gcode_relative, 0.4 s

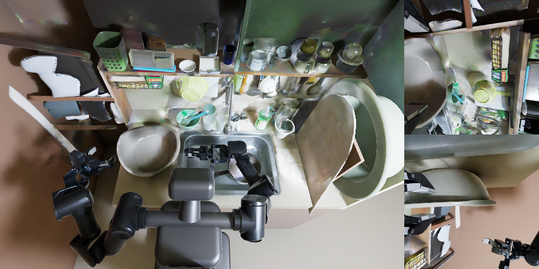R 421 45 236, 4 100 -6, 0 6 100, 36. L 321 410 433, 89 -38 -25, -39 -92 2, 107. Camera -160 -32 1369, 53 -1 -85, 2 -100 2

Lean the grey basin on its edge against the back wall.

T1 G91 G1 X2.4 Y2.5 Z-0.9 A-0.8 B-2.4 C2.4 S35.8
T2 G91 G1 X-5.9 Y3.3 Z2.0 A0.3 B0.2 C-0.8 S106.6
